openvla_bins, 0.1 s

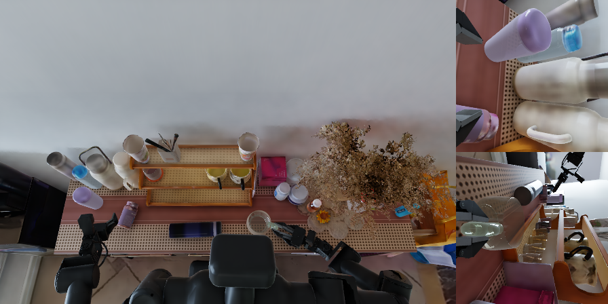R 210 331 1223, -88 -33 34, 44 -82 36, 20. L -531 272 1193, -14 -48 86, 99 -9 11, 88. Camera 1302, -1 -40 -92

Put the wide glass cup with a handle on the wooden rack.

128 126 122 128 128 128 0 134 131 127 117 133 134 209
